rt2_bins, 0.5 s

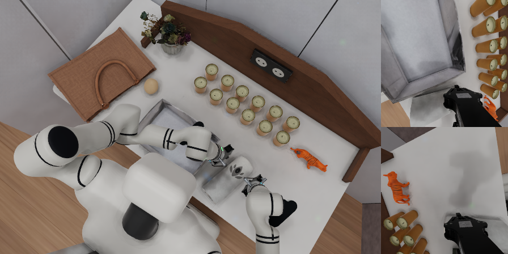R 274 -183 48, 23 10 -97, -96 19 -21, 0. L 301 -55 54, 26 -24 -94, 91 -26 32, 0. Camera 76 -66 1118, 22 17 -96, 59 -81 -1

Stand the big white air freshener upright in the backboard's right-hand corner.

0 130 129 121 133 127 123 255 131 125 118 126 128 135 255
